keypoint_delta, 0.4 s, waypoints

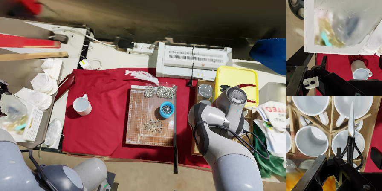R 319 1043 278, 0 100 1, -100 0 4, 56. L -558 863 297, 0 100 -1, 0 1 100, 88. Camera 1212, 0 93 37, 100 0 0

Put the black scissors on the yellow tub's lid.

R500565505503500498494499498 L500500500499499501499500501
